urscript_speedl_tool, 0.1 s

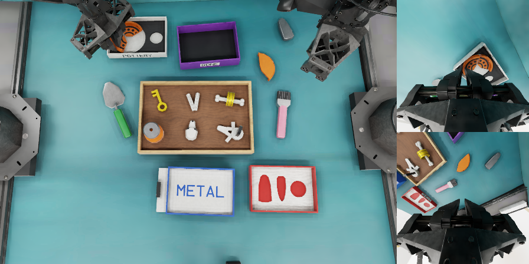R 240 520 257, 0 100 0, 55 0 83, 12. L -212 641 354, -1 100 0, 65 0 76, 4. Camera 673, 0 98 20, 100 0 0

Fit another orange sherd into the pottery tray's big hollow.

speedl(in_tool([0.000, 0.000, 0.000, 0.00, 0.00, 0.00]), a=5) # right
rq_move(211) # right
speedl(in_tool([-0.002, 0.011, 0.000, 0.00, 0.00, 0.13]), a=5) # left
rq_move(255) # left
